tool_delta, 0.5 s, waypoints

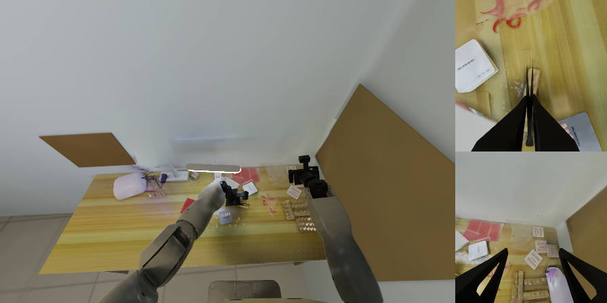R 343 703 453, 6 57 82, 99 -16 3, 89. L 34 952 383, 49 87 -8, -14 -1 -99, 11. Base. Camera 978, -3 77 64, 100 4 0

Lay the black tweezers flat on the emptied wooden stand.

R500500500 L501497499501500501520 B500500500
